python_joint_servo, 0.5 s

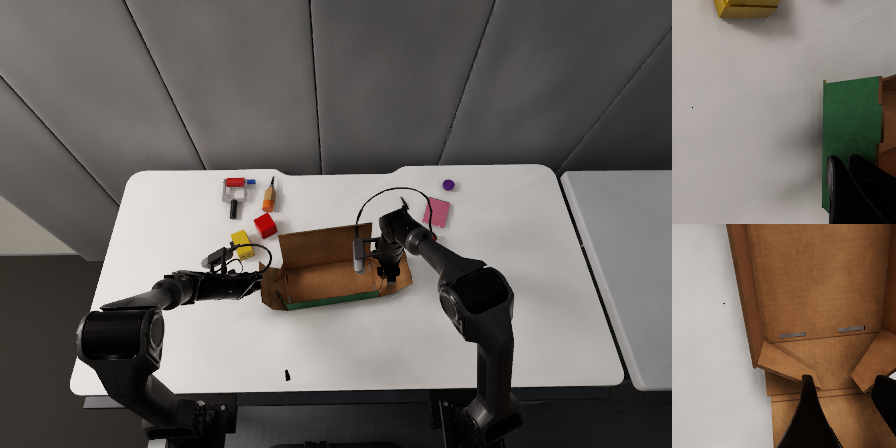R joints 23 122 -83 -1 54 -68, 366 -126 61, 0 4 -100, 100 3 0, 45. L joints 3 97 -37 -75 32 55, 309 193 77, 33 -52 -79, 15 -80 58, 7. Camera -46 5 1025, 49 -1 -87, 0 -100 1
right.servo_j([0.410, 2.122, -1.443, -0.018, 0.948, -1.181])
right.gripper.move(0.045)
left.servo_j([0.050, 1.687, -0.647, -1.316, 0.564, 0.953])
left.gripper.move(0.007)

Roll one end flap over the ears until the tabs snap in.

left.servo_j([-0.042, 1.728, -0.637, -1.478, 0.498, 1.072])
left.gripper.move(0.055)
